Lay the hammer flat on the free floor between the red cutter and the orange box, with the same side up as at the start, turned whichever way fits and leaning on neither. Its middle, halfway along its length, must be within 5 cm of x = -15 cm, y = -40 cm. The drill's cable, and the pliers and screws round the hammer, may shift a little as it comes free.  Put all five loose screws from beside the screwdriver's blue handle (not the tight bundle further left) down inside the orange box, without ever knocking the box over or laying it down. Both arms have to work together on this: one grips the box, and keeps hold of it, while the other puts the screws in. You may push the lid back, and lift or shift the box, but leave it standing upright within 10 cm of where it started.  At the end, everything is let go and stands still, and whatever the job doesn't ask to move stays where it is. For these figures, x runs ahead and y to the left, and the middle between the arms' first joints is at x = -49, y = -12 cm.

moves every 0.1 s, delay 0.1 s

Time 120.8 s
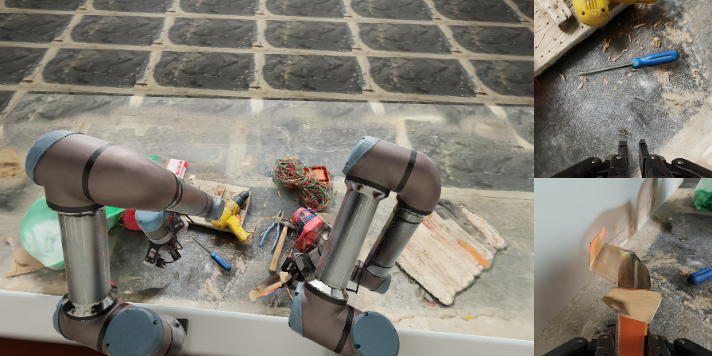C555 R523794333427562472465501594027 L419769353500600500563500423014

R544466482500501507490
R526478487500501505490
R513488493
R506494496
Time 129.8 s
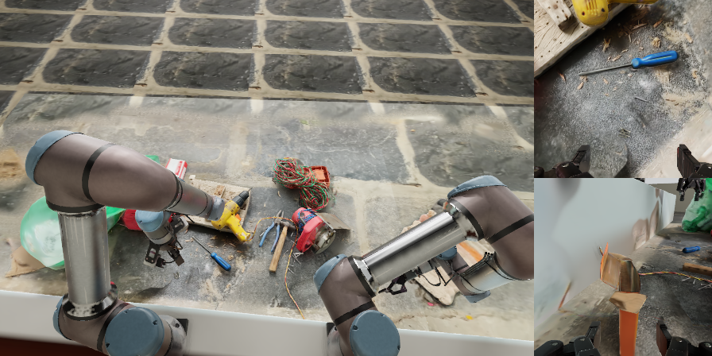C555 R613800334414541470467500594060 L419769353500600500563500423087

R503497500
R502497500
R502498500
R502498500
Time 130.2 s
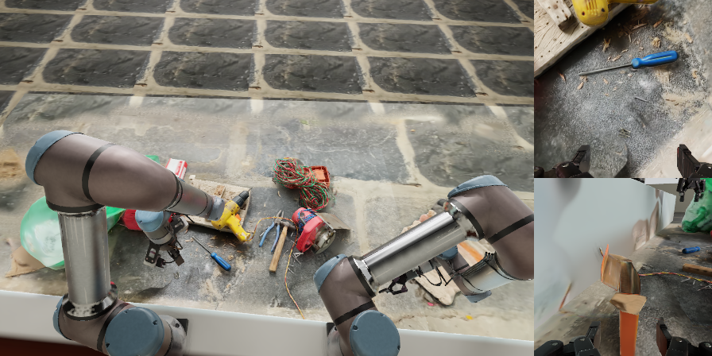C555 R613799334414541470467500594060 L419769353500600500563500423087

R502499500
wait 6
R501497503501497497500
R505490511502489489500
R511477523505478477500
R515461539508466464500
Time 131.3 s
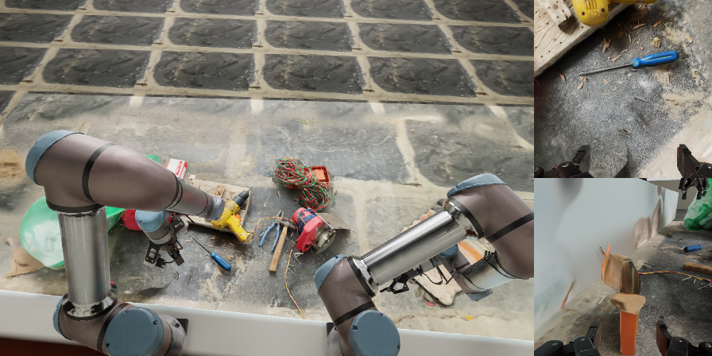C555 R615798335418546466462501593060 L419769353500600500563500423087

R516443556512458453500
R513426570517453447500
R505415578520454446500
R497414575520459451500
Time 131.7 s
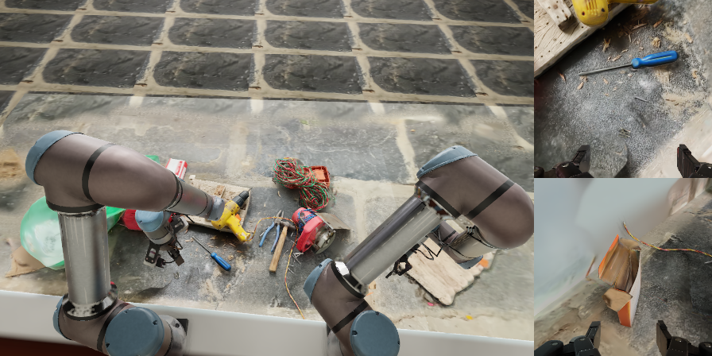C555 R619784349457575450434512575060 L419769353500600500563500423087

R492427561518468461500
R492449542513479474500
R493469525508488485500
R496484513504494492500
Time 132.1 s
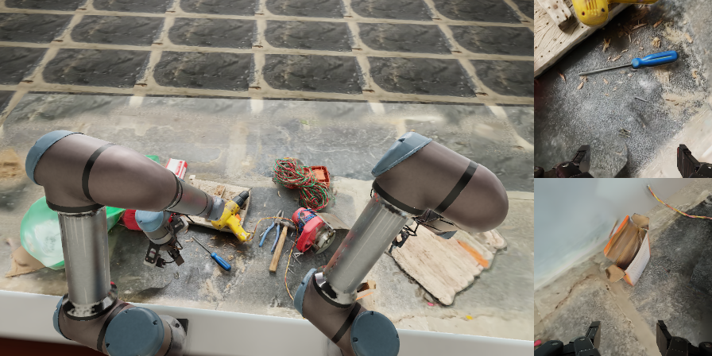C555 R617768363494590456423524559060 L419769353500600500563500423087

R497493506502497497500
R498497502
hold
hold
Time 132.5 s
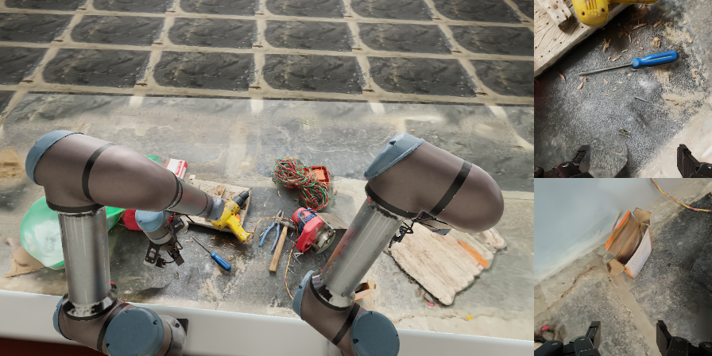C555 R617766364498591458422525557060 L419769353500600500563500423087

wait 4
R495501504500500499500
R479503517503499498500
R454506534506498497500
R423510551510497496500
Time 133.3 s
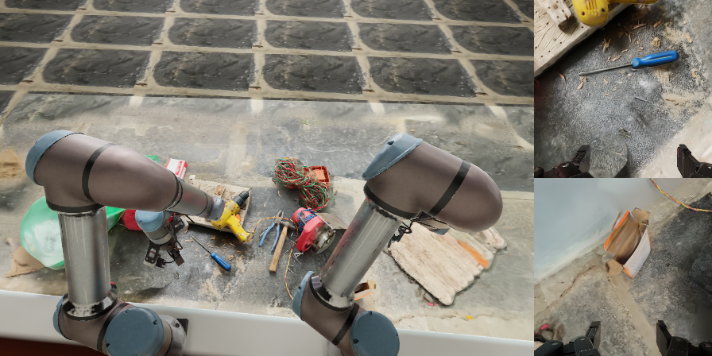C555 R614766366499591459422525557060 L419769353500600500563500423087

R391512563514495496500
R406510551512496497500
R384510551514495498500
R365510546516494500500
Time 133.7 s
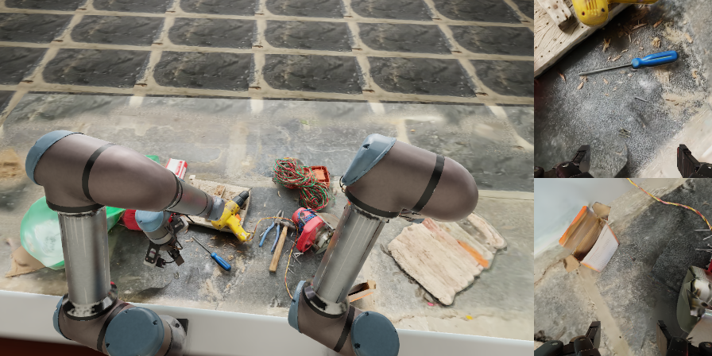C555 R591768379504595469420522557060 L419769353500600500563500423087

R388508534513495501500
R371507528514494503500
R363506518513494505500
R390504511510495504500
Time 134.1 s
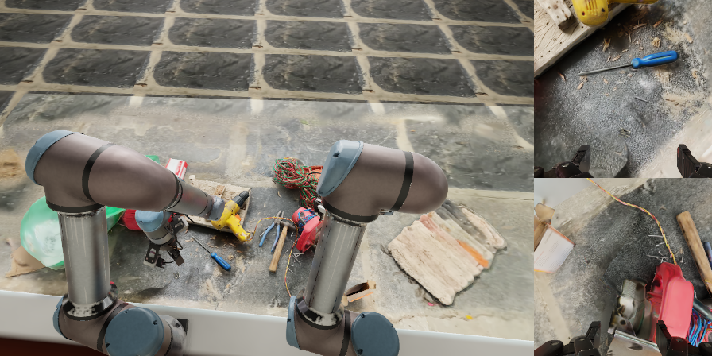C555 R561770388504598481418514555060 L419769353500600500563500423087

R387503504510495505500
R398502498508496505500
R415502495507496505500
R440501495504498504500
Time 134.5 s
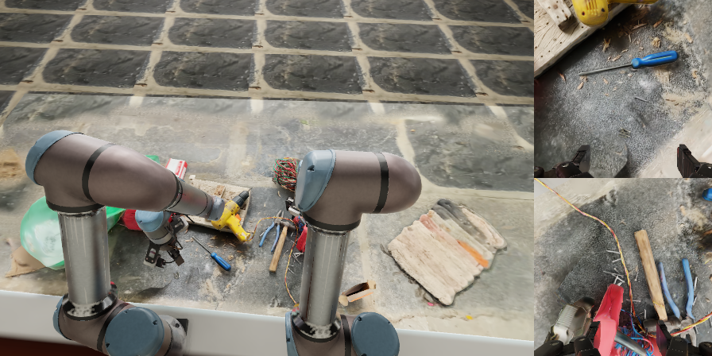C555 R535771388500599489415506552060 L419769353500600500563500423087

R463501496502499502500
R480501497
R490501498
R495501500
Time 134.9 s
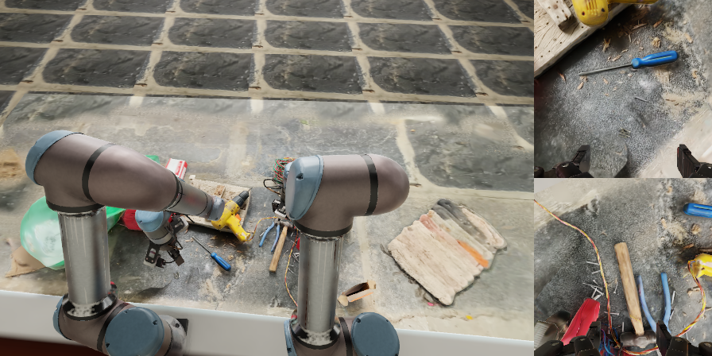C555 R526771387498600490414504551060 L419769353500600500563500423087

R498501501
hold
hold
hold
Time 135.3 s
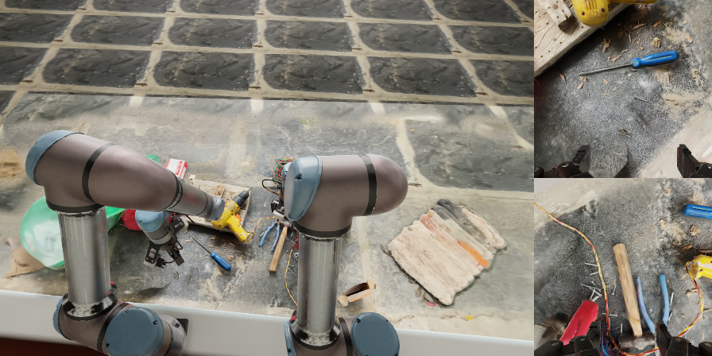C555 R525771387498600490414504552060 L419769353500600500563500423087

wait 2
R500509502501498500500
R499532507502493498500
R497563511504487496500
R495590511505482494500
R494602508506480493500
R495591503505482494500
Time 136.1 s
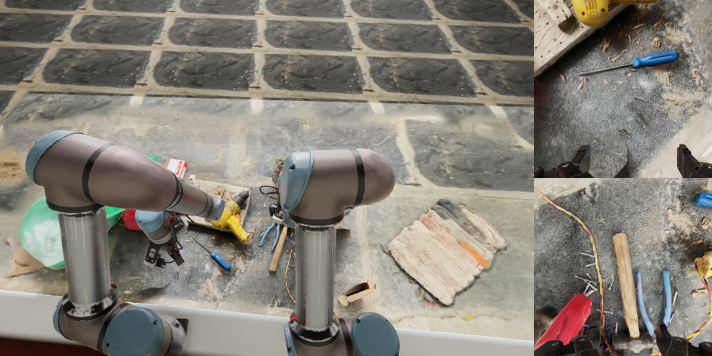C555 R524787390502600494409505542060 L419769353500600500563500423087

R496566500504487496500
R498541499502492497500
R499522499501496498500
R500510499
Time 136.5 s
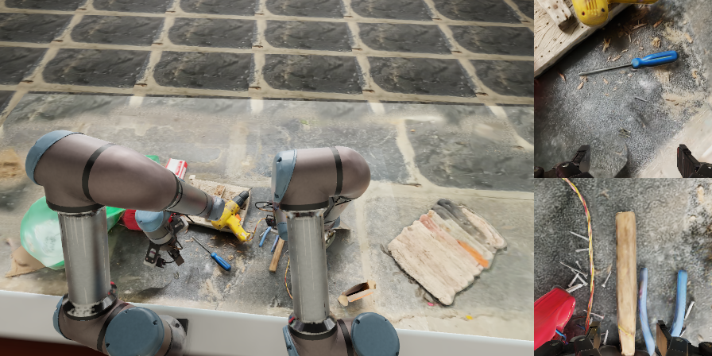C555 R523802390506600497406507533060 L419769353500600500563500423087

R500505499
R500502499
hold
hold
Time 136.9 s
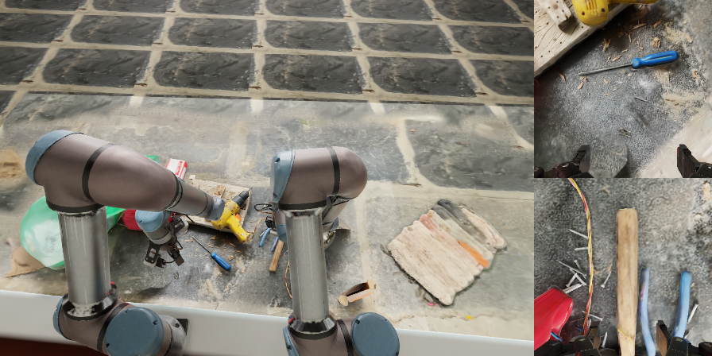C555 R523804390507600497406507532060 L419769353500600500563500423087

hold
hold
R501504503500500501482
R503510505500500501482
R504514507500500501482
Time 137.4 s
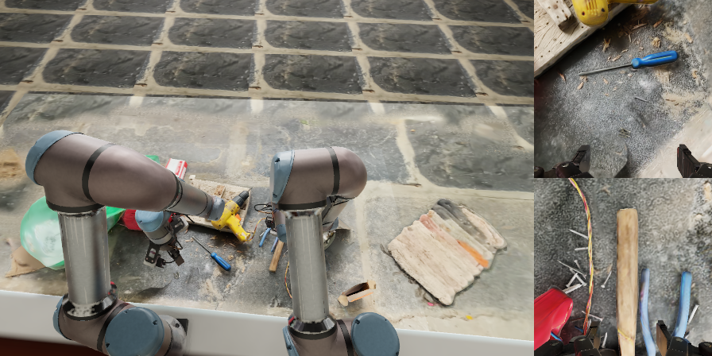C555 R523804390507600497406507532060 L419769353500600500563500423087

R505518508
R505520508500500500491
R505519507
R504520506
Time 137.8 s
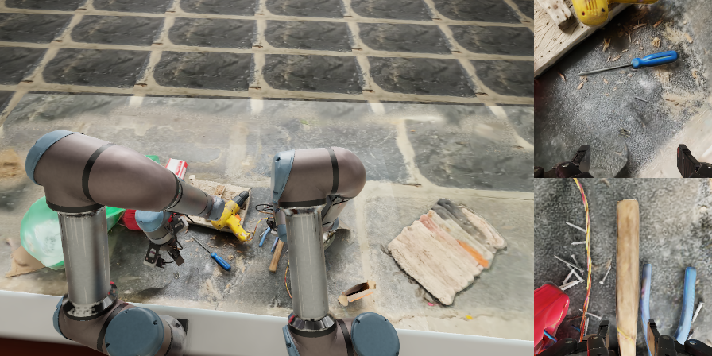C555 R524808392507600497405507532042 L419769353500600500563500423087

R504521505
R504522503
R504522502
R503519501
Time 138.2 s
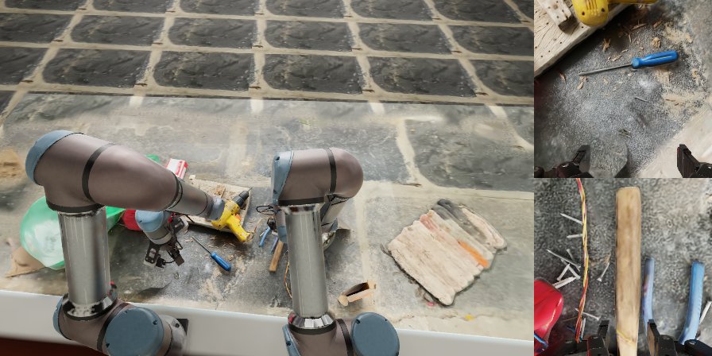C555 R525813393507600497405507532042 L419769353500600500563500423087

R502515501
R501511500
R501509500
R501506500
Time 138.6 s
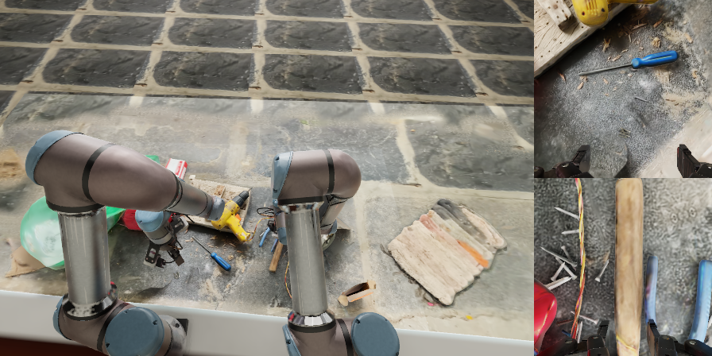C555 R526817393507600497405507532042 L419769353500600500563500423087

R501504500
R501502501500500500460
R501501501500500500460
R501501501500500500460
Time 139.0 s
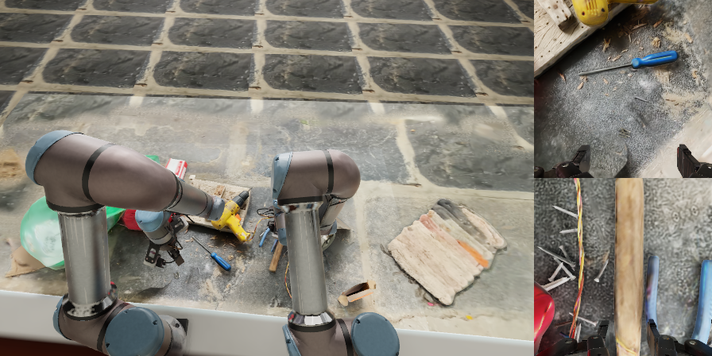C555 R526818393507600497405507532042 L419769353500600500563500423087

hold
R500500500500500500468
R500500500500500500471
R500500499500500500471
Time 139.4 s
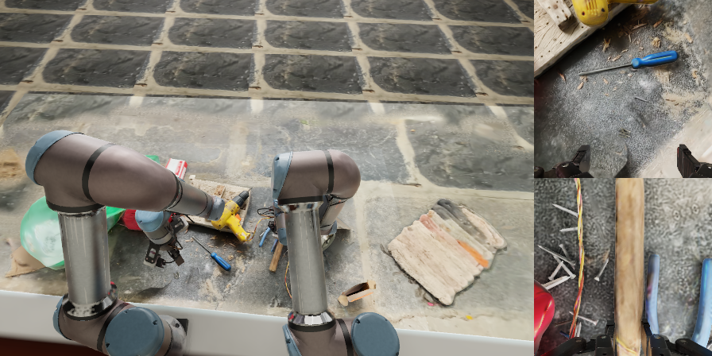C555 R526818393507600498405507532029 L419769353500600500563500423087

R500500499500500500471
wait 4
R498494498
R496488497
R496488497
R493485496
R491484494
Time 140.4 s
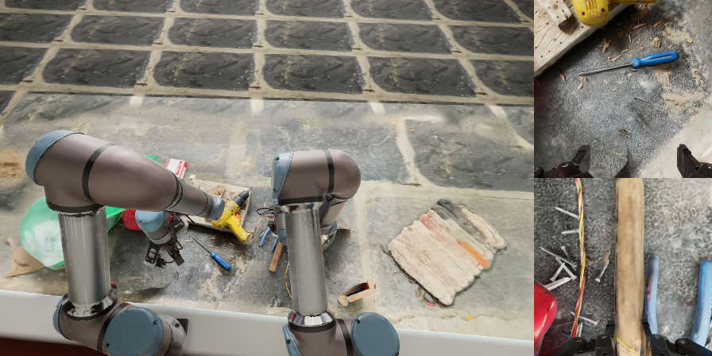C555 R525816393507600497405507532028 L419769353500600500563500423087

R491485493
R489484491
R488484489
R487485489
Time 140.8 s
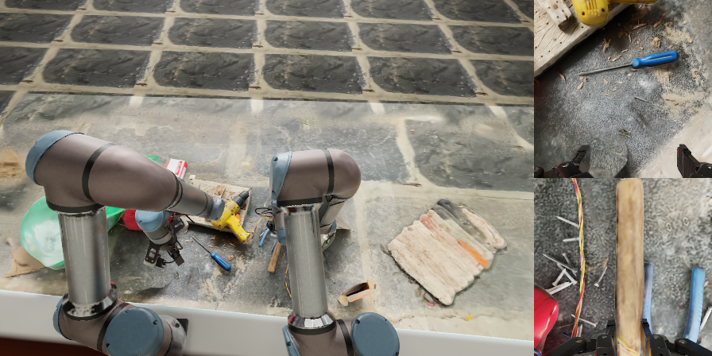C555 R523813391507600497405507532027 L419769353500600500563500423087

R486485489500500500473
R486485488500500500473
R486486489500500500473
R486485488
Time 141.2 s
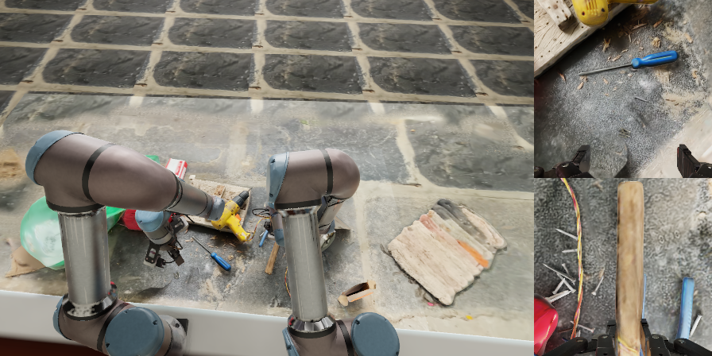C555 R521809388507600497405507532027 L419769353500600500563500423087

R485485487
R486486488
R489489491
R492492494
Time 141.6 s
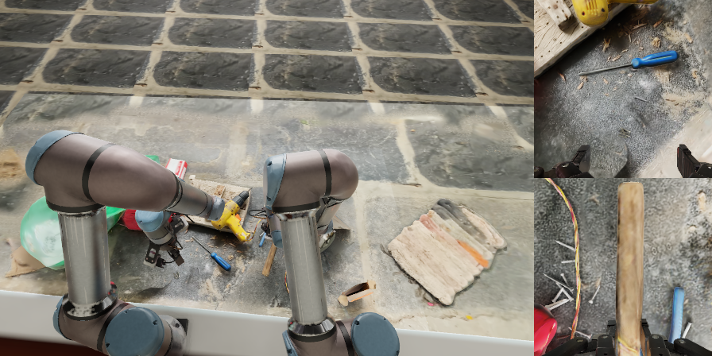C555 R518806385507600497405508532027 L419769353500600500563500423087

R495495496
R497497498
R498498499
hold
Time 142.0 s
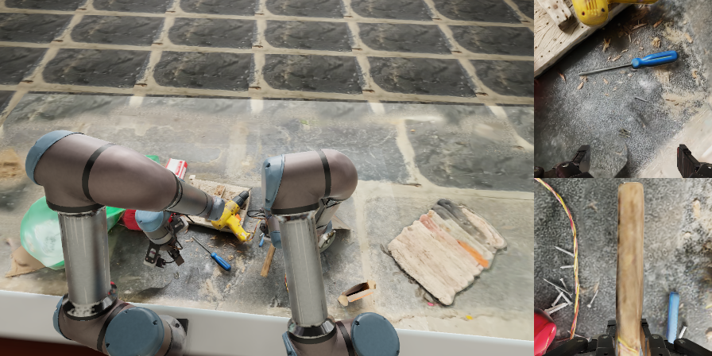C555 R516805384507600497405507532027 L419769353500600500563500423087

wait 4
R501496490
R500486465499502500490
R500472431498504499490
R501460402497505498490
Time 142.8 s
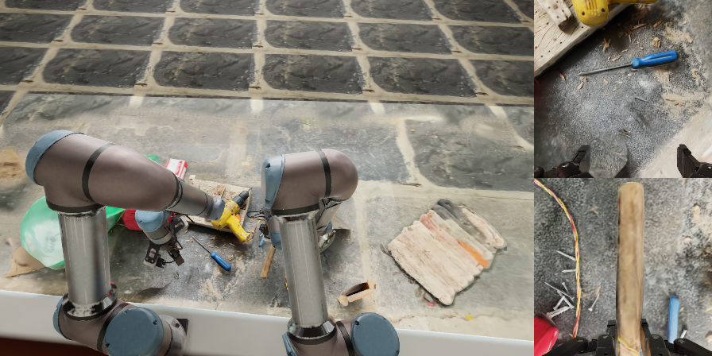C555 R516803380507600497406508532027 L419769353500600500563500423087

R503455388496506498490
R505460399496505498490
R505471427497504498490
R504482454
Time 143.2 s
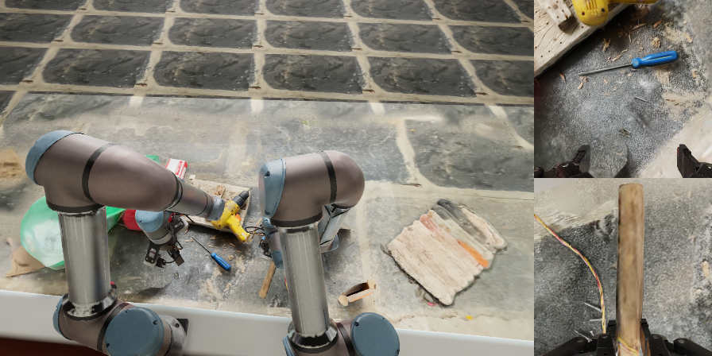C555 R517793355508599493407510536027 L419769353500600500563500423087

R503491475
R501496488
R501498495
R500499498
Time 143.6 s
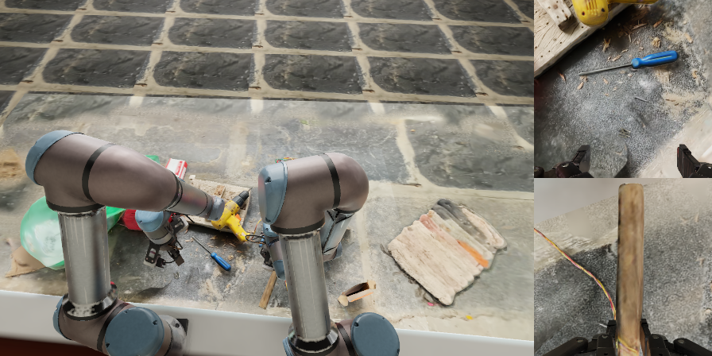C555 R518791349509599492408511537027 L419769353500600500563500423087

hold
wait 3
R506502501501501500490
R523505502502507500490
R546509502503515500490
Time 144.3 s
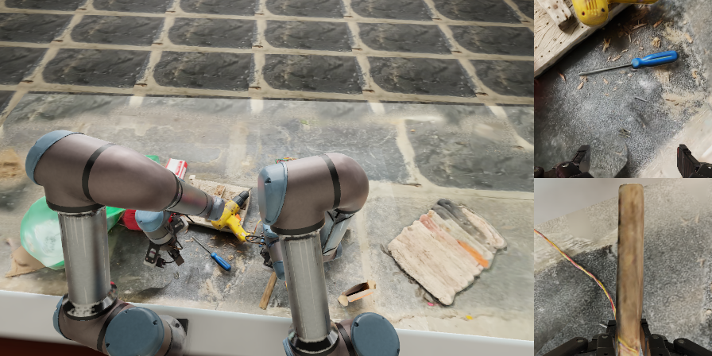C555 R519791349509599493408511538027 L419769353500600500563500423087

R571512499504523500490
R590512493505531500490
R601509485506536499490
R603504476506539498490
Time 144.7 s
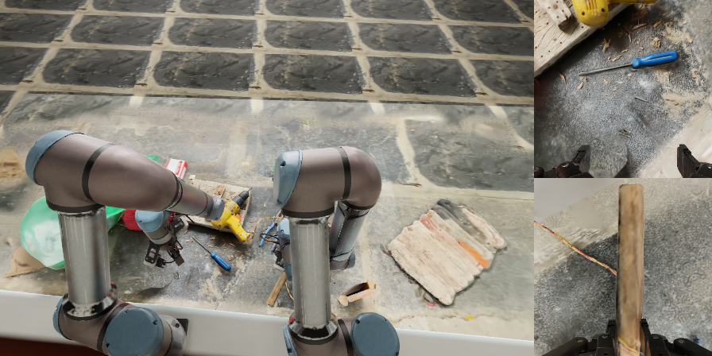C555 R536794350508600495418509556027 L419769353500600500563500423087

R595498471506538498490
R580494469505534498490
R560493474503526498490
R538494481502517499490
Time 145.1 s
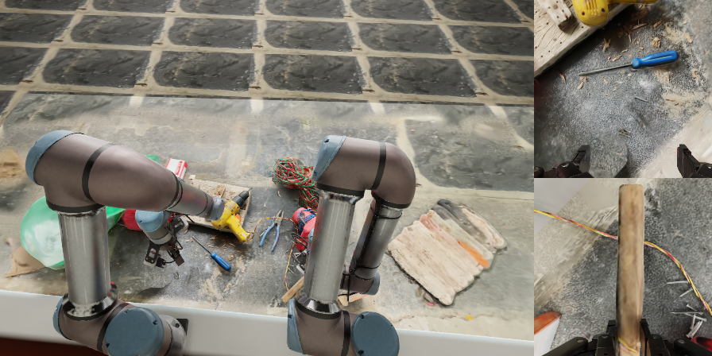C555 R558793344508600498439507579027 L419769353500600500563500423087

R522496488501510499490
R511498493500505500490
R505500496
R502500497
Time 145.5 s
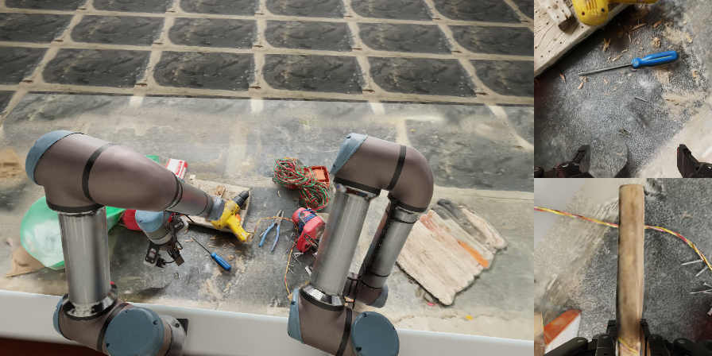C555 R564792341509600498446507584027 L419769353500600500563500423087

R501501498
hold
hold
hold
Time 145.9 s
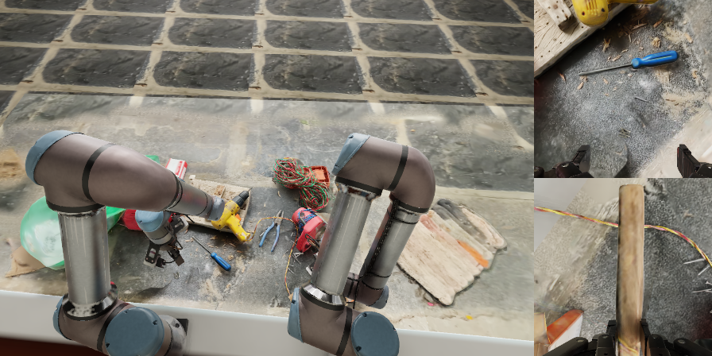C555 R564792341509600498446507584027 L419769353500600500563500423087

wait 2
R511510512501504502490
R539533536504514505490
R571556556506523509490
R581561559507525510490
R568549546506520508490
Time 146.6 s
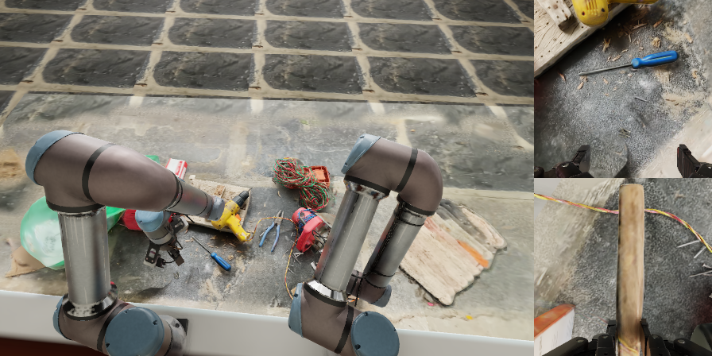C555 R574801350503600500456502590027 L419769353500600500563500423087

R548533529504514505490
R528518515502508503490
R514509507501504501490
R507504503
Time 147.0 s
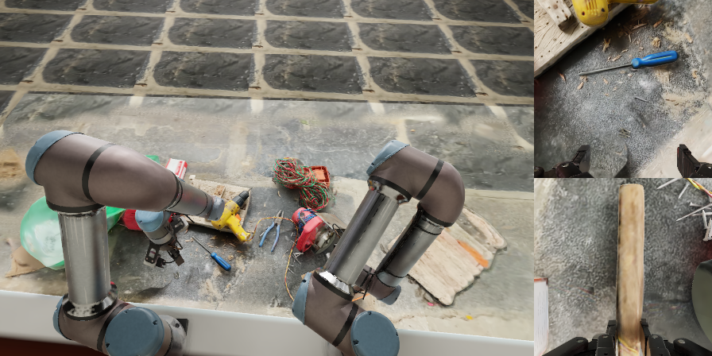C555 R585809357499600503467497594027 L419769353500600500563500423087

R503502502
hold
hold
hold
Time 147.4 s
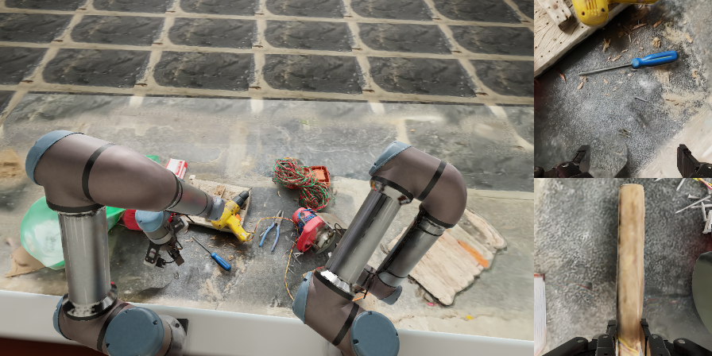C555 R586809358499600503467497594027 L419769353500600500563500423087

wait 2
R499502500
R498505500
R498507500
R499507501
R499507501
